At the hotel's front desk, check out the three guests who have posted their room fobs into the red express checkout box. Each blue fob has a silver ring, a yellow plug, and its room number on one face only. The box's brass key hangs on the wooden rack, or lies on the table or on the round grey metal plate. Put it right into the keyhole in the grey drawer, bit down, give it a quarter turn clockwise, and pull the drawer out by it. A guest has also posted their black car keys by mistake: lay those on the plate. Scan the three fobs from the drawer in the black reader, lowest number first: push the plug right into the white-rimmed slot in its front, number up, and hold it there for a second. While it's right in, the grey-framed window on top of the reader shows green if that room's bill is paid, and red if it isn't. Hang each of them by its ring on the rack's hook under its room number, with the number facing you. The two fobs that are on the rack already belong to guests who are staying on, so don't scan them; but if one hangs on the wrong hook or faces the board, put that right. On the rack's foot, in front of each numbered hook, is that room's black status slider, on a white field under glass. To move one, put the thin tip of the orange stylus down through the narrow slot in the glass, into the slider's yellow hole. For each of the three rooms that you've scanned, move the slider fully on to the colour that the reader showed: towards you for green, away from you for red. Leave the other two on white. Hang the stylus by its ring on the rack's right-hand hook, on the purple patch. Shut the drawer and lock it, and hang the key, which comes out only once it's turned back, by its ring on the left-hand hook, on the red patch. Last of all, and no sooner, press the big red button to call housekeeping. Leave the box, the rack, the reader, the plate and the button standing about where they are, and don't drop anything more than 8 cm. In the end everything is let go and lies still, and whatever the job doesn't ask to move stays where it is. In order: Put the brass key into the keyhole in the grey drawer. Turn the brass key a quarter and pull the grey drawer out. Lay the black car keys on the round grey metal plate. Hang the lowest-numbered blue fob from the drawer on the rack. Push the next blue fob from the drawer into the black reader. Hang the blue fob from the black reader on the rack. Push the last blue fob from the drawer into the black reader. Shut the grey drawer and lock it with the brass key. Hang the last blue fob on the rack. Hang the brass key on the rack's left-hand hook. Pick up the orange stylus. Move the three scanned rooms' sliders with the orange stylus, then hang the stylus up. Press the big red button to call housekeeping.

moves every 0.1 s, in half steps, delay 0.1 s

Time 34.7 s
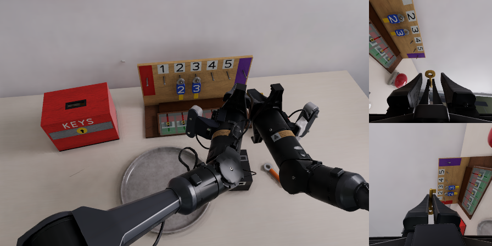C552 R542607353478506597495600493006 L532606351528513595508401511044

L477494447
L468488436502498502500
R498496498502498500495 L442474454514498518500
R494494497502496498495 L418464475525498531500
R473482487509484491495 L384452498539498552500
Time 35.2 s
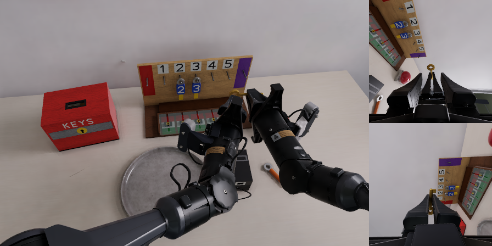C552 R542606353478505597496600494006 L525603340528511595515401507044

R454472477516472484495 L358444513549496567500
R424462454525454472495 L349446504556498580500
R406460436530442465495 L352452489557500588500
R400474417531436455495 L369472460555506592500
R402488403531434449495 L381488441551510594500
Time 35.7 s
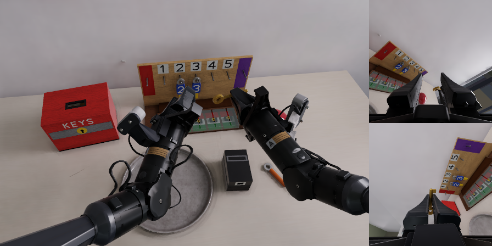C552 R526599344448496585515598514006 L495593339529492595564427474044

R418506403527438449495 L424488422546516579500
R433518407523444452495 L459480411541520567500
R457522431516462463495 L512446403534526538500
R477522453509476475495 L548420403527532515500
R494514477503490488495 L565404398518534498500
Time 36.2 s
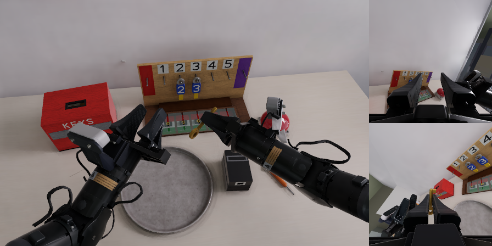C552 R512600327420503560533585540006 L489584321549480585579468447044

R501508490 L571402395515536493500
R504504496 L562420406512532497500
R506500501 L551444419510528503500
R506500501 L534518463504514523500
R506500501 L524578504500504540500
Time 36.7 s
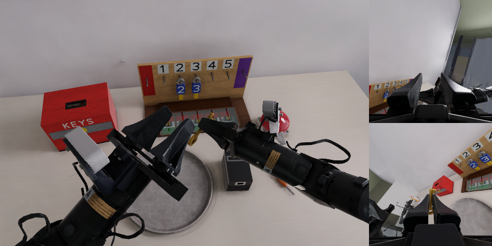C552 R512601326418504558534584542006 L502568303566471570565474428044

R506502501 L509630533496498554500
R504502500 L497666550494494562500
R504502502 L489668547490494557500
L484654539489496551500
L483610526490496535500
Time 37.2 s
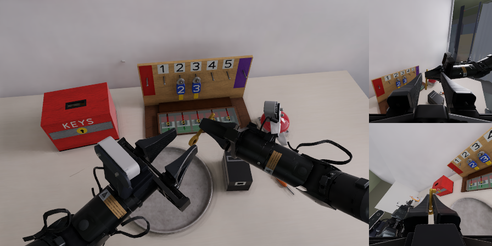C552 R512601326419504558534585541006 L502595310570498571571498430044

L484578516494498523500
L489546509495498514500
L491528505495498508500
L494518503
L494516503
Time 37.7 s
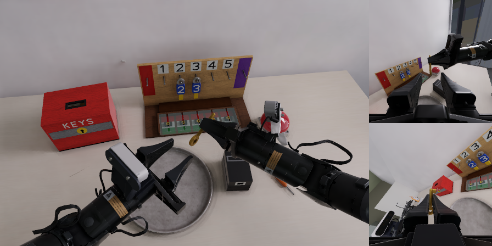C552 R512601326419504558534585541006 L501603311570505571571505430044

L494516503
L494516503
L494516503
L496512504
L498508502
hold
